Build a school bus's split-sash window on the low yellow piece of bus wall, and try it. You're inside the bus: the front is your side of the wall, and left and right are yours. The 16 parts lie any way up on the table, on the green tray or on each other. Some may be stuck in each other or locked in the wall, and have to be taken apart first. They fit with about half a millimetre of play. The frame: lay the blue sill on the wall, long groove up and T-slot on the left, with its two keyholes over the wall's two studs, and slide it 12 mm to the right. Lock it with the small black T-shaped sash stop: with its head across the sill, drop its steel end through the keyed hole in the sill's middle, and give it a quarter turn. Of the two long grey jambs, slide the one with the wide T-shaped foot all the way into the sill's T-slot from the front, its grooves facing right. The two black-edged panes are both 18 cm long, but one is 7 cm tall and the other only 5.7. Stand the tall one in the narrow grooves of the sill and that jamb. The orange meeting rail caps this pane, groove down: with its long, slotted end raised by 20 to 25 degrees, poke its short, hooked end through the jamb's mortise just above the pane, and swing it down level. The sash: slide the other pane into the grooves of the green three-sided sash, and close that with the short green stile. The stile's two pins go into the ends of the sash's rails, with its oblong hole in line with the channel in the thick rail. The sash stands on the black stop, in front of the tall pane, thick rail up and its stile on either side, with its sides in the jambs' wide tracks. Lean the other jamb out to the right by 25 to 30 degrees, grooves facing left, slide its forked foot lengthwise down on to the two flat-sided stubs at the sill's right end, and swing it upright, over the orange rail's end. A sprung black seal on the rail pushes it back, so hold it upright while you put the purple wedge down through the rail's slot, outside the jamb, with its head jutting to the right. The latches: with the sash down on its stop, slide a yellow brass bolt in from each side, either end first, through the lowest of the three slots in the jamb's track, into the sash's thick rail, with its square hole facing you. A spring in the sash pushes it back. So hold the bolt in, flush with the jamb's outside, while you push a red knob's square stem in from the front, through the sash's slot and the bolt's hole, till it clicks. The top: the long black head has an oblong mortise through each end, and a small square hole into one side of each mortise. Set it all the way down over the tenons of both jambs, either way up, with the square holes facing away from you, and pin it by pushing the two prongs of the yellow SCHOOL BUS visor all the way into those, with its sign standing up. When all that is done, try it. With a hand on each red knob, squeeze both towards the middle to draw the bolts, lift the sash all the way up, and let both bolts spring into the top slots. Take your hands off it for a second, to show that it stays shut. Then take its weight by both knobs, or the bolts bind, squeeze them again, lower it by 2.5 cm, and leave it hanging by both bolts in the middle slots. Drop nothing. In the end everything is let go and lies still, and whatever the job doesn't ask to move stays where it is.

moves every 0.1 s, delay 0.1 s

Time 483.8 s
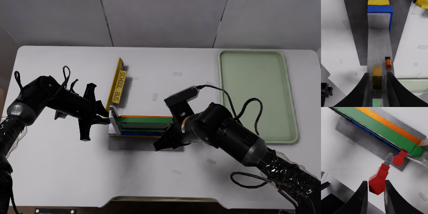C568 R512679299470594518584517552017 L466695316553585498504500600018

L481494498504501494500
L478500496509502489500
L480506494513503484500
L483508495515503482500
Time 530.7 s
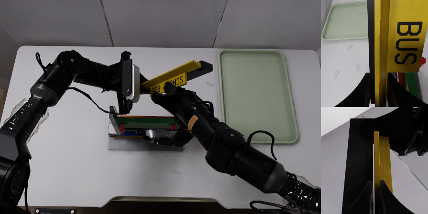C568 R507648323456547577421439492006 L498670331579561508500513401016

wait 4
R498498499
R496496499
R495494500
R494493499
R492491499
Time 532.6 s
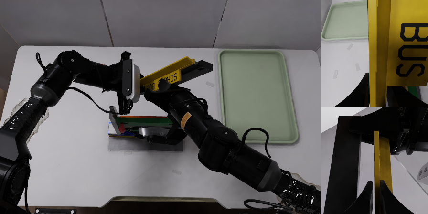C568 R503645323457548577420440492006 L498670331579561507500512401016

hold
hold
hold
R500498499500500501495
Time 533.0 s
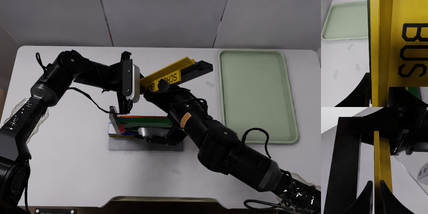C568 R503645323457548577420440493006 L498670331579561507500512401016

R500496499
R501494499
R502493499
R509485499
R517477498
R522469497
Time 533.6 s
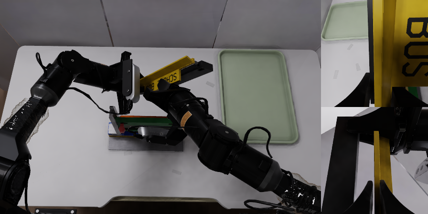C568 R504643322457549576420440493006 L498670331579561507500512401016

R526465497
R520474498
R512485499
R506493500
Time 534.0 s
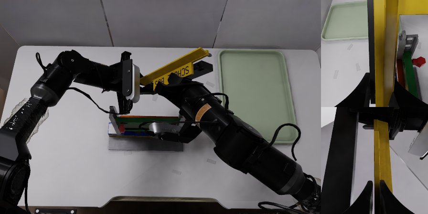C568 R509635322456549576420440492006 L498670331579561507500512401016

R505495500
R504495500
R504495500
R504495500
R504494500
R504494500
R504495501
R504496501
R503495500
R503496500
R503496500
R503496500
R503495500
R503496500
R503496500
R503496500
R503496500
R509486499 L497505507
R514478498 L495510515
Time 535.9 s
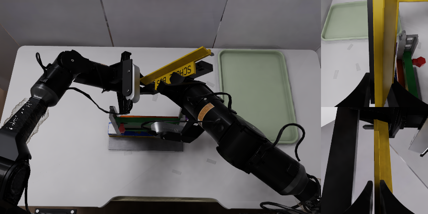C568 R511634322456548576421439493006 L498670331579561507500512401016

R515476501498502503495 L486503524498496500490
R514479503494505505495 L477493531497492500490
R511484504491506507495 L474485531497490499490
R511495504487508508495 L471487525493487500490
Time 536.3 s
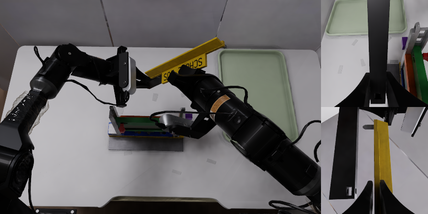C568 R516625322457549576424435499006 L493670339578561510505510401016

R510506505484509509495 L469493520489484501490
R509516505481510510495 L468500515485481501490
R508521505480511512495 L469503512484481501490
R507522503480511512495 L471505509484481500490
